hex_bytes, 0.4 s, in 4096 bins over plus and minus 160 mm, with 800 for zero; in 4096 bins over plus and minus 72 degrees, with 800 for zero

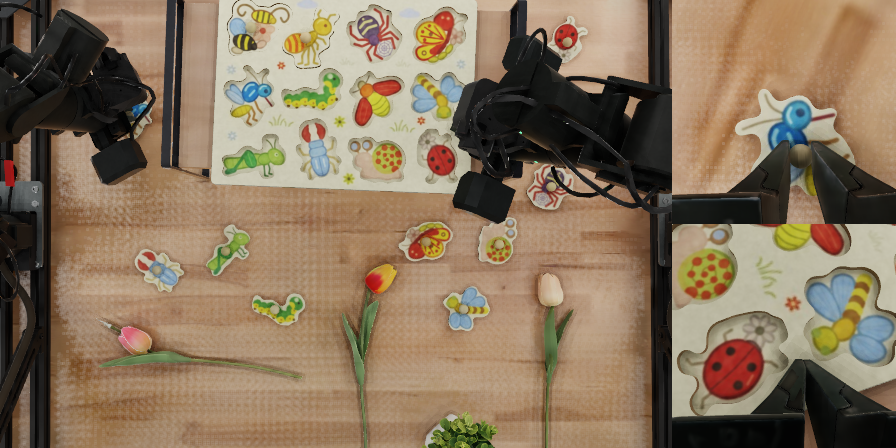R 133 706 117, -52 83 19, 34 -1 94, 0. L -300 854 162, 23 97 10, 42 -1 -91, 11. Camera 871, -1 100 1, 100 1 0

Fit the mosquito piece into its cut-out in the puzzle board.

800800800800800800FFF8D07F75AF80C81F7BDFFF
